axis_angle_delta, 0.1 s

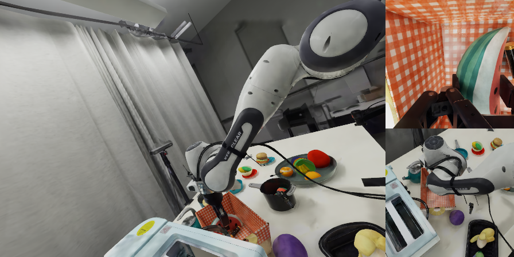R 773 41 41, 14 -4 -99, -76 63 -13, 51. Camera 343 449 469, 66 -75 -6, -69 -58 -44

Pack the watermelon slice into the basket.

position: -0.3 -0.1 0.1; rotation: 0.42 0.90 -0.14 0.5; gripper: 6.5
